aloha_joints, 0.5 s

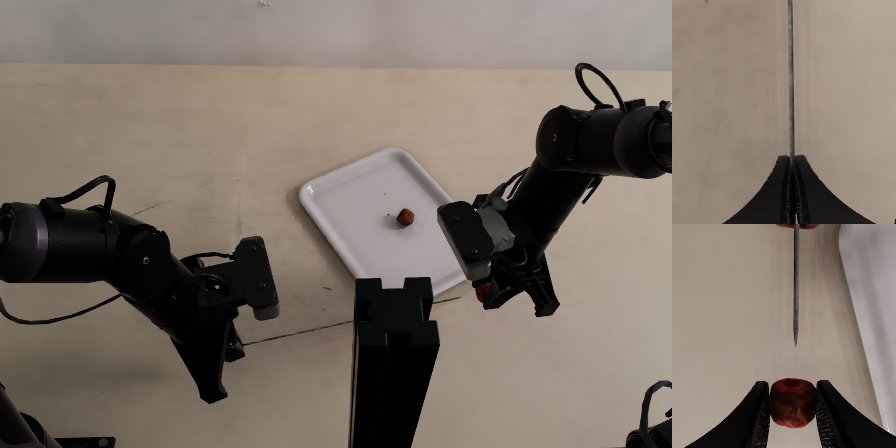R joints 11 93 -46 18 51 -101, 218 -174 73, -11 19 -98, 96 28 -5, 24. L joints -47 77 -26 -17 29 44, 137 122 67, 8 -29 -95, -96 -29 0, 1. Camera -176 -1 687, 62 1 -78, 2 -100 0
[-0.815, 1.339, -0.455, -0.299, 0.513, 0.765, 0.01, 0.193, 1.630, -0.806, 0.319, 0.895, -1.755, 0.24]

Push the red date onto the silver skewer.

[-0.815, 1.339, -0.455, -0.299, 0.513, 0.765, 0.00, 0.205, 1.633, -0.806, 0.321, 0.882, -1.727, 0.23]
